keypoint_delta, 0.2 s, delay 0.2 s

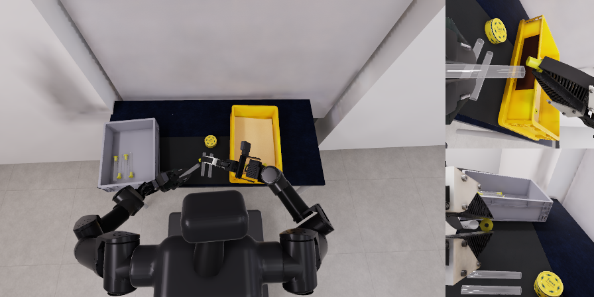R -83 1196 450, -75 54 38, 61 79 8, 23. L -174 1265 401, 77 38 52, 50 16 -85, 19. Camera 1385, 1 92 39, 100 -1 0

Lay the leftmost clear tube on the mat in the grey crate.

R493503481509513503493490501 L500500500494498511506502489
